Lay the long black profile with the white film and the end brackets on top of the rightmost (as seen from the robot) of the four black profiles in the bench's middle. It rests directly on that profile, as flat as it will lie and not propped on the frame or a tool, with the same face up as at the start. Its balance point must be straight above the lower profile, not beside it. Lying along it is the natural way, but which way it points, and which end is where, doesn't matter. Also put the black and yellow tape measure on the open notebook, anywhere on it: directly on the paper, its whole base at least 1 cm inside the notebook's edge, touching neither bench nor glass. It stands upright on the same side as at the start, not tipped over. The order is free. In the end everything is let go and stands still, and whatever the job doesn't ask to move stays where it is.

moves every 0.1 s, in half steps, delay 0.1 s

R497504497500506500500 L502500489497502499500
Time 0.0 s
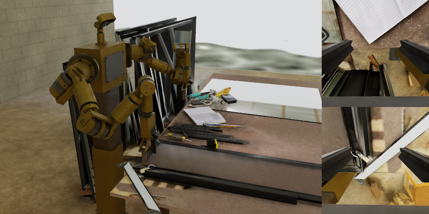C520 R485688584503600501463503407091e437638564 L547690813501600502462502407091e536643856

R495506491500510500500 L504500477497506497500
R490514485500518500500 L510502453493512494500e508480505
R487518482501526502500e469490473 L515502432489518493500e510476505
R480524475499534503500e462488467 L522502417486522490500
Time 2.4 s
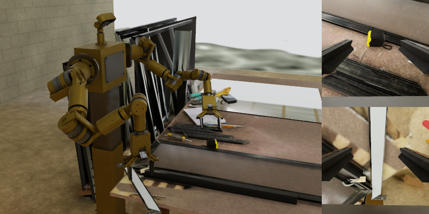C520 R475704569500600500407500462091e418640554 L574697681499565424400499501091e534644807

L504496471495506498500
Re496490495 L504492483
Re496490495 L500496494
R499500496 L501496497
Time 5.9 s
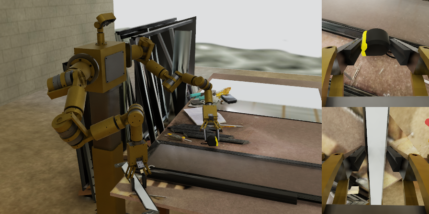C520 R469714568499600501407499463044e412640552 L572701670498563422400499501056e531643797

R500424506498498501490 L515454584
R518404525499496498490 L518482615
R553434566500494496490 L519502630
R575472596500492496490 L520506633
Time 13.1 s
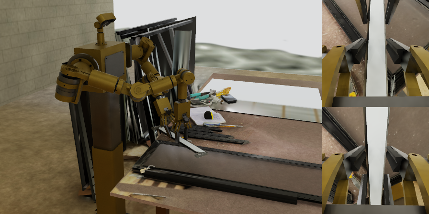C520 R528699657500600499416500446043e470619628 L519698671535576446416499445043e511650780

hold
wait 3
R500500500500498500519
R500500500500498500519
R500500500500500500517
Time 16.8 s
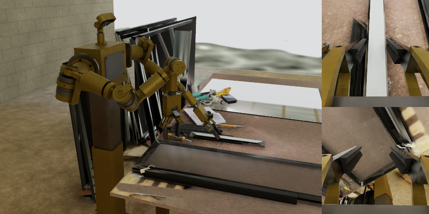C520 R512676619500600500416500446060e464616591 L590711696561577480470500405043e521640782

hold
hold
hold
hold
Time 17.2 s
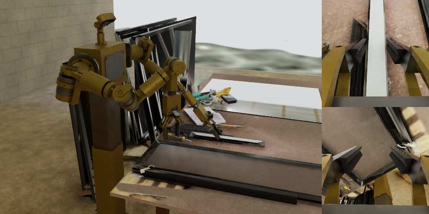C520 R512676619500600500416500445060e464616590 L590711696561577480470500405043e521640782

L498502501501500502520
L498502501501500502520
L501502502500500500518
hold
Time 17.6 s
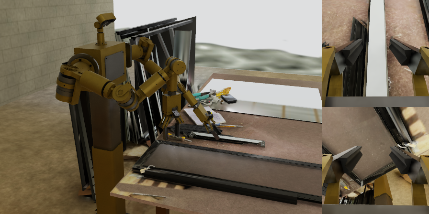C520 R512676619500600500416500445060e464616590 L589711696561577480470500405061e521640782

hold
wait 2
L488472502
L479444506
L473422525
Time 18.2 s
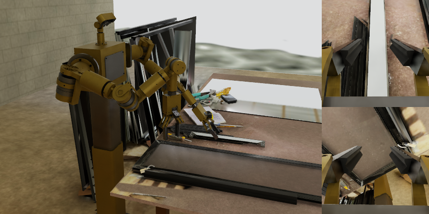C520 R512676619500600500416500446060e464616590 L586707697561577481469501405061e523639784

L469410548
L472416556
L479426557
L482446543
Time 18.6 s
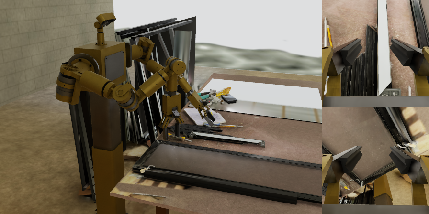C520 R512676619500600500416500446060e464616590 L580689709561577481469501405061e529638790

L488462530
L495482515
L501494502
hold
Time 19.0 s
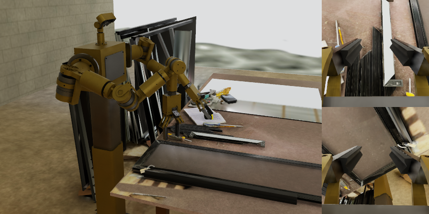C520 R512676619500600500416500446060e464616590 L578685713561577481469500405061e531637793

hold
hold
hold
hold
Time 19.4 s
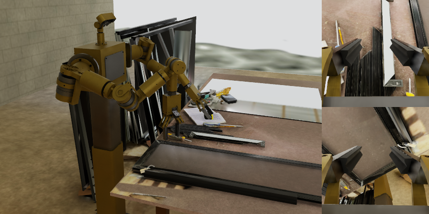C520 R512676619500600500416500446060e464616590 L578685713561577481469500405061e531637793

hold
hold
hold
hold
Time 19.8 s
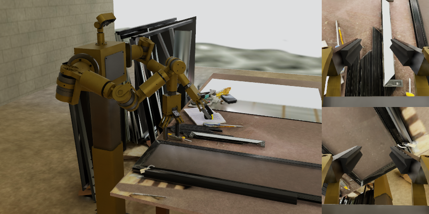C520 R512676619500600500416500446060e464616590 L578684713561577481469500405061e531637793

hold
hold
hold
hold
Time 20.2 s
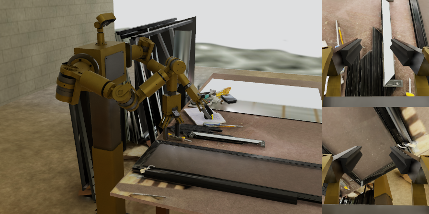C520 R512676619500600500416500446060e464616590 L578684713561577481469500405061e531637793

done
